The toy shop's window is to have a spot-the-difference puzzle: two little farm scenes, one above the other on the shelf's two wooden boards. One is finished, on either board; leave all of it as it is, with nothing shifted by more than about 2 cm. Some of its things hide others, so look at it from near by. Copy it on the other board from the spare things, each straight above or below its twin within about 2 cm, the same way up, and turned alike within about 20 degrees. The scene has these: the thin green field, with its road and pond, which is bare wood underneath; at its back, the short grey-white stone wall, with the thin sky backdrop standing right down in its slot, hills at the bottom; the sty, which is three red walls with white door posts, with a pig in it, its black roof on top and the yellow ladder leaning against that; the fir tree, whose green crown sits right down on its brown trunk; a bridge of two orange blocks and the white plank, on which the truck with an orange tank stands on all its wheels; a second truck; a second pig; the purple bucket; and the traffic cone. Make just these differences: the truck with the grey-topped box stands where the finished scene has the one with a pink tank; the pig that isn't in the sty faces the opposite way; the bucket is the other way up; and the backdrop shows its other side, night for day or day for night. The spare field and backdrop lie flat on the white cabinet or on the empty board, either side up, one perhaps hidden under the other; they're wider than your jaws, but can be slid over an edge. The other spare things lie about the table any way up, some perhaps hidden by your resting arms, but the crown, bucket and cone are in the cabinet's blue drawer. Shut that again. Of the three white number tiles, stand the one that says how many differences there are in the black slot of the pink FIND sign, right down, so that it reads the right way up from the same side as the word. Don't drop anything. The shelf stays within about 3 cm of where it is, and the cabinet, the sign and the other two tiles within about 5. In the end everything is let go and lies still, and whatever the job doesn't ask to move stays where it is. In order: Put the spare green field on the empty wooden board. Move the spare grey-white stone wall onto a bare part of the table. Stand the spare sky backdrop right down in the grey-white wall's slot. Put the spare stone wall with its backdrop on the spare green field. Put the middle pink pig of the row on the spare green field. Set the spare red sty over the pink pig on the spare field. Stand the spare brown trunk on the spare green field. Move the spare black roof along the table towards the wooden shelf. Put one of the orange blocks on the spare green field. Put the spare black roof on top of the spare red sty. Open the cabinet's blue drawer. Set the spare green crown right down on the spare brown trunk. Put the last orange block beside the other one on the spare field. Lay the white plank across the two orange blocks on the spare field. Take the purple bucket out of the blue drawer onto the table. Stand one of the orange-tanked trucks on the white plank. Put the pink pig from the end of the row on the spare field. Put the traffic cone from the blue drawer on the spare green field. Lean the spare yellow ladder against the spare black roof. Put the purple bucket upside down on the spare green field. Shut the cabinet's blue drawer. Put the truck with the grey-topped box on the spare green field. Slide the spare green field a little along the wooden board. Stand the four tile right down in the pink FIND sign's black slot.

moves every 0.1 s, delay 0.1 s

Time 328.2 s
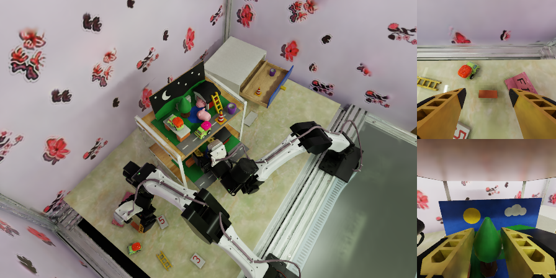C558 R488698369439490579579499561040 L429743309458571443420500560072

R500503500
R500503501
R500503500
R500503500
R500502500
R499503500
R499503500
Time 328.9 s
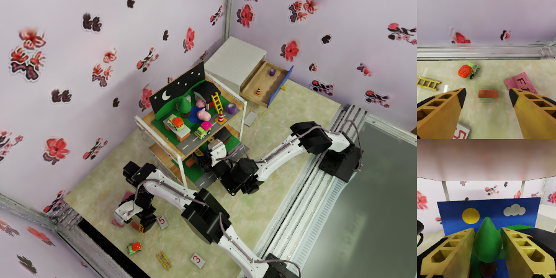C558 R488698370440490579580500560040 L429743309458571443420500560072

R499503499
R499503499
R499503499
hold
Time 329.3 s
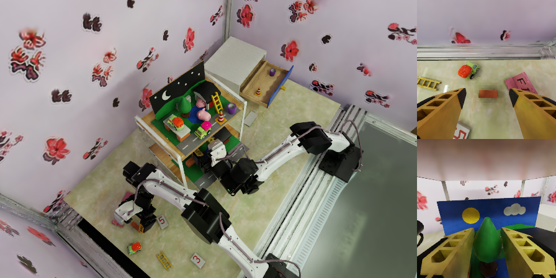C558 R488699370440490579580500560040 L429743309458571443420500560072

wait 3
R500500500
R500501500
R500502501
R499503501
R499505501500499500490
R499508502
R500510502
R500513501
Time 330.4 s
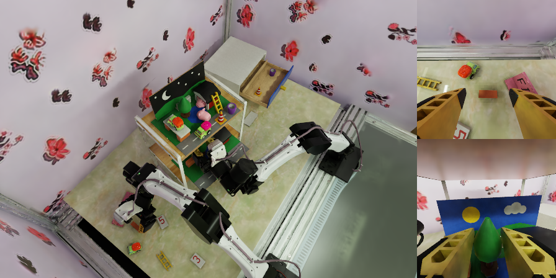C558 R488699370440490579580501560040 L429743309458571443420500560072

R500513501
R500514501
R500513501
R500511501
